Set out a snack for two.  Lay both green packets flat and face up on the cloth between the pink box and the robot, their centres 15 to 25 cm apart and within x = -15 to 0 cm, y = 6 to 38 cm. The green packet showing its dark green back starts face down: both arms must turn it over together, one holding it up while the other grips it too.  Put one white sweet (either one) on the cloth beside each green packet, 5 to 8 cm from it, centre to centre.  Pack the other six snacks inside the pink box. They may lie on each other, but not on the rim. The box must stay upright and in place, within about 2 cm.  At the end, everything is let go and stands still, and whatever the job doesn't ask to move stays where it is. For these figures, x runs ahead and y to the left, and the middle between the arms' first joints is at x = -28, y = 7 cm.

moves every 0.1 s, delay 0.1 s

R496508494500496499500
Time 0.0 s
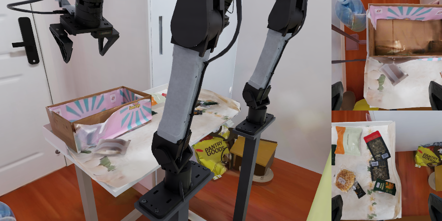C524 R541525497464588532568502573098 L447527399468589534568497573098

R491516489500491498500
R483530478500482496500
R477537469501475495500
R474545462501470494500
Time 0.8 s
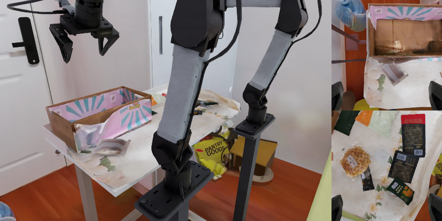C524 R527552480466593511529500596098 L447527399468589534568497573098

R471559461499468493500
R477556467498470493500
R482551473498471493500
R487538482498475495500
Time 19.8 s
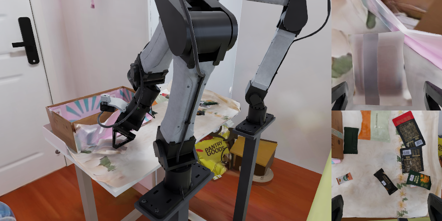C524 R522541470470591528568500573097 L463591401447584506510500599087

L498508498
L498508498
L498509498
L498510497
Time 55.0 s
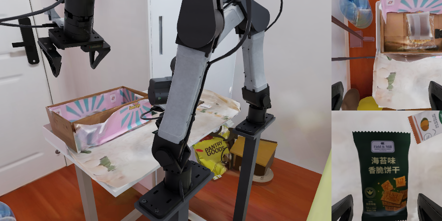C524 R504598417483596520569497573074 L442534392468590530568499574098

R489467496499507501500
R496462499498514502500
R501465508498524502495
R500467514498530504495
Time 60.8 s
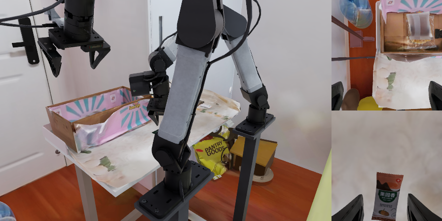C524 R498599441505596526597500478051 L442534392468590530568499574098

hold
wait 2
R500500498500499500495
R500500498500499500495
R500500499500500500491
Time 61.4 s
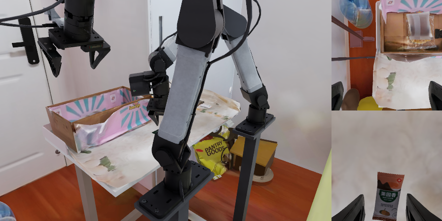C524 R498599441505596526597501478047 L442534392468590530568499574098

R500500499500500500491
R500500499500500500491
R500500499500500500491
R500500499500499500491
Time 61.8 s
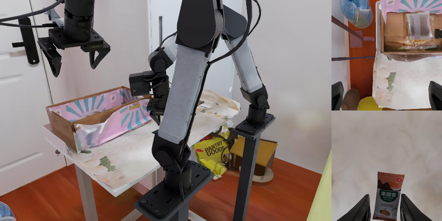C524 R498599441505596526597501478034 L442534392468590530568499574098

R500500500500500500491
R501500500500500500491
R500500500500500500491
R500500499500500500491
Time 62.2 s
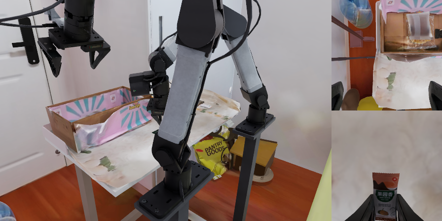C524 R498599441505596526597501478025 L442534392468590530568499574098

R500500499500499500495
R500500499500499500495
R501490500500500500495
R501480501500500500506
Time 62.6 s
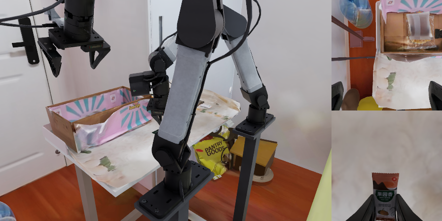C524 R498599441505596526597501478024 L442534392468590530568499574098

R499467501500492501500
R491455500499485504500
R490452497498475507500
R492453494498469508500
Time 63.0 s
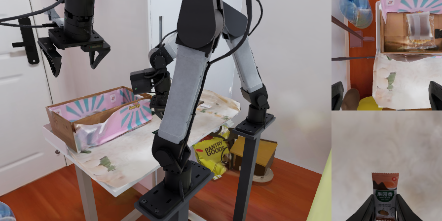C524 R501594442509596526599495485024 L442534392468590530568499574098

R503465491499465506500
R513478487500463503500
R521492484501462502500
R522498483501462502500
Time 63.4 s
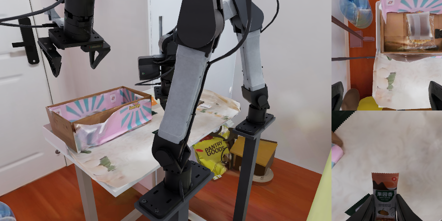C524 R503587439496597524599499517024 L442534392468590530568499574098

R520503485501463502500
R515505487501465502500
R511509491501467501500
R508511492500469501500
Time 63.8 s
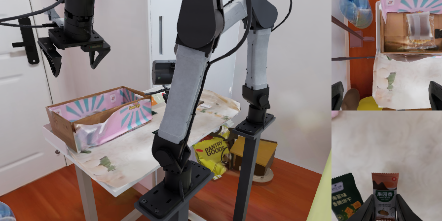C524 R509591434487597521587500550024 L442534392468590530568499574098

R505511494500474501500
R503511494500478501500
R500508495500485502500
R499507496500490502500
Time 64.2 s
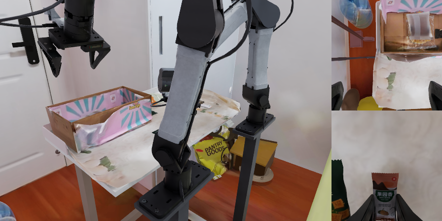C524 R511598433484597518573500568024 L442534392468590530568499574098

R499502496500494502500
R500500497500496501500
R501500497499497500500
R501499497499497500500
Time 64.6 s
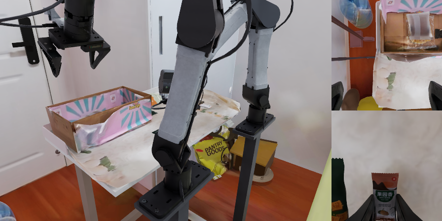C524 R511599433482597517570501571024 L442534392468590530568499574098

R501499497
R501499497
R501499497
R501499497
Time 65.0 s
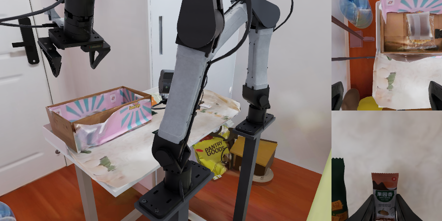C524 R511599433482597517569500572024 L442534392468590530568499574098

R501499497
R501499497
R501499498
R501499498
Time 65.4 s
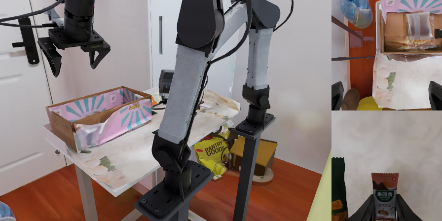C524 R511599433481597517569500573024 L442534392468590530568499574098

R500499498
R500499498
R501499498
R500499498
R500499498
R501499498
R501499498
R500499498
R500499498
R500499498
R500499498
R500499498
R500499498
R500499498500500501522
R500499498500500501522
R500499499500500500512
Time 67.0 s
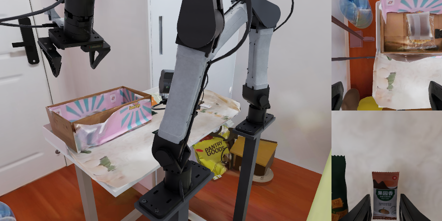C524 R511599432481597516568501573040 L442534392468590530568499574098

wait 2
R499499502
R493488501
R487477500
R489457507500500502540
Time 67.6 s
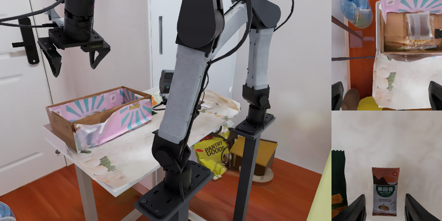C524 R512598431484597516567499574046 L442534392468590530568499574098

R489440515500499506540
R501444539500498507528
R505454559500497508511
R512472572501496505505
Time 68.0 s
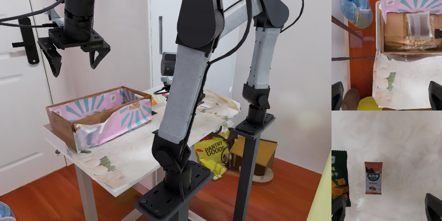C524 R514584438483598514567501574093 L442534392468590530568499574098

R521487575503493501500
R524495573503491499500
R523496572502489499500
R520496572502488500500
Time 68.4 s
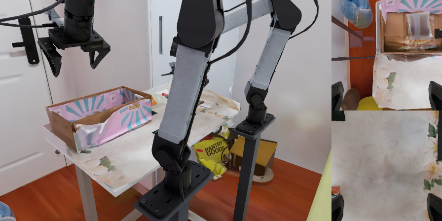C524 R521580463481597514569503572095 L442534392468590530568499574098

R519496571502488500500
R514503564502487500500
R507509561502488500500
R499515546503488501500
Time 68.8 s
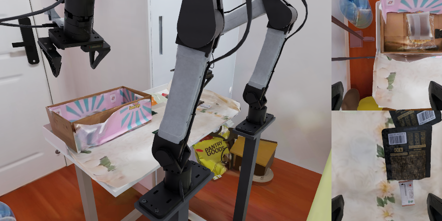C524 R530582485482598513566502575095 L442534392468590530568499574098

R495519534503490502500
R494517519502493501500
R498517510500497499500
R502512505
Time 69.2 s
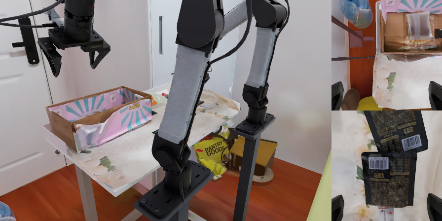C524 R529588495479597514559502581095 L442534392468590530568499574098

R503507504
R502503505
R502503505
R502503505
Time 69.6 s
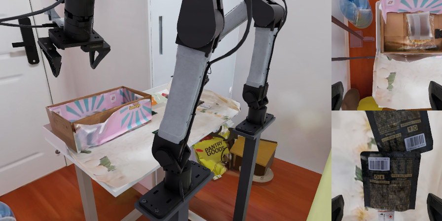C524 R529589495479597513557502582095 L442534392468590530568499574098

R502503505
R502503505
R503503505
R502503505
R502503505
R502503505
R502503505
R502503505
R502502504
R501500504
R501499503
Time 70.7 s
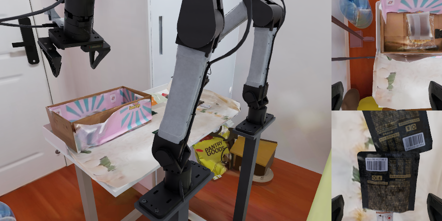C524 R529590496480597512558502581095 L442534392468590530568499574098

R501499503
R500499502
R500499502
R500499502
R500499502
R500499502
R500499502
R500499502
hold
R500502502
R500505501
R501508500
R504511497
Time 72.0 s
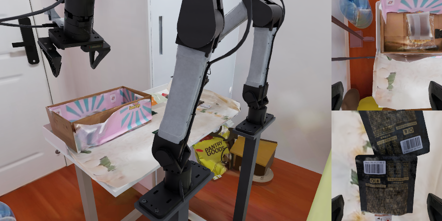C524 R528590497479597514559501581095 L442534392468590530568499574098

R505512496
R504512497
R503511498
R503512498
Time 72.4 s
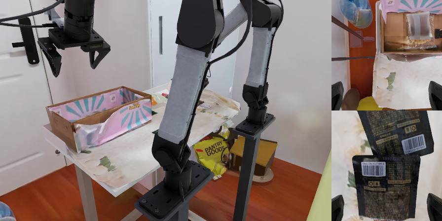C524 R529593497479597514559501581095 L442534392468590530568499574098

R503512498
R503512498
R503511498
R502511498
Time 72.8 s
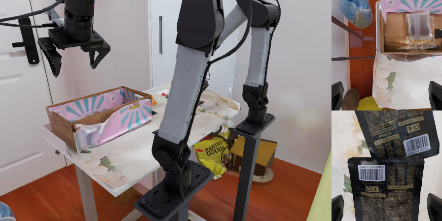C524 R528596497479597514559501581095 L442534392468590530568499574098

R502512498
R502512498
R503512497
R502511497
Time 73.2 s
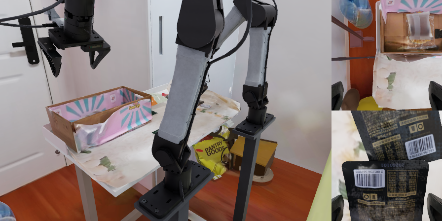C524 R528599497478597514559501581095 L442534392468590530568499574098

R500500500500500500500
R500500500
R500499500
R501499500
R500499500500500500495
R500499500500500500495
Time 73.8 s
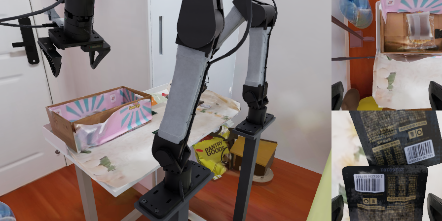C524 R527599498477596515558501581094 L442534392468590530568499574098

R501500499500500500491
R501500499500500500491
R501500499500500500491
R501500499500500500491
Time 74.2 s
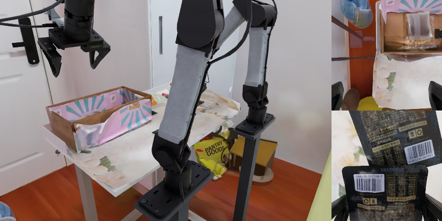C524 R527599498477596515558501581082 L442534392468590530568499574098

R501500499500500500491
R501500499500500500491
R501500499500500500491
R501500499500500500491
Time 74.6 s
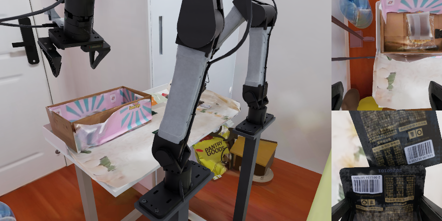C524 R527599498477596515558501581071 L442534392468590530568499574098

R501500499500500499493
R501500499500500499495
R501500500500500500495
R503489498500500500506
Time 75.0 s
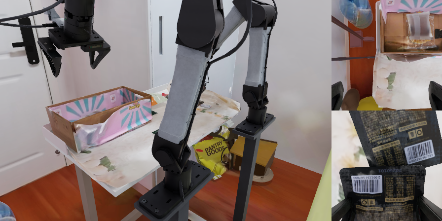C524 R527599498477596515558501581070 L442534392468590530568499574098

R505478497
R504454494
R497433496504501504500
R473423493508503508500
